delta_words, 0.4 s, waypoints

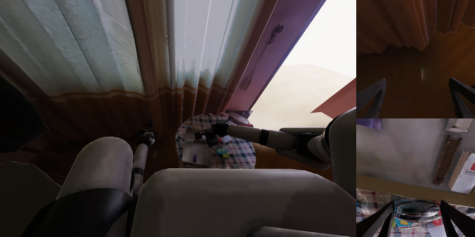R 221 624 374, 2 100 -1, -7 1 100, 64. L -221 644 464, -14 69 71, 97 22 -3, 89. Base. Camera 722, 0 72 70, 100 0 0

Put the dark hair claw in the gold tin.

R left 21 down 1 tipaway 1 cw 13 tipleft 1 close 5 L right 0 open 1 B500500500
